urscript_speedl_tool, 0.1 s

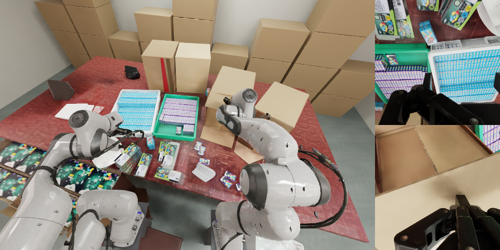R 303 677 741, 3 77 64, -83 -34 45, 0. L -363 684 499, 2 88 47, -99 -3 11, 88. Camera 1078, 2 77 64, 100 -2 0

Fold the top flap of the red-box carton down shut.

speedl(in_tool([0.018, -0.023, 0.079, 0.06, 0.07, -0.01]), a=5) # right
rq_move(255) # right
speedl(in_tool([0.000, 0.000, 0.000, 0.00, 0.00, 0.00]), a=5) # left
rq_move(1) # left
